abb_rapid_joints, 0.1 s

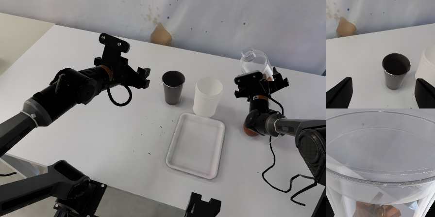R joints 29 115 -56 34 -52 -55, 506 -159 184, 100 -1 -9, 4 -81 59, 84. L joints -15 55 -43 1 20 -1, 309 215 291, 86 -20 -47, -24 -97 -3, 70. Camera -125 1 727, 58 18 -80, 29 -96 0
T_ROB_R: MoveAbsJ [28.8,114.5,-56.3,34.0,-52.3,-54.8], vmax, fine, tool0;
T_ROB_R: g_MoveTo 83.7;
T_ROB_L: MoveAbsJ [-14.6,54.5,-43.1,1.3,20.1,-1.1], vmax, fine, tool0;
T_ROB_L: g_MoveTo 69.8;

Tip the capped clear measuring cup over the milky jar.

T_ROB_R: MoveAbsJ [28.6,114.1,-56.5,33.9,-53.7,-54.5], vmax, fine, tool0;
T_ROB_R: g_MoveTo 72.0;
T_ROB_L: g_MoveTo 70.2;
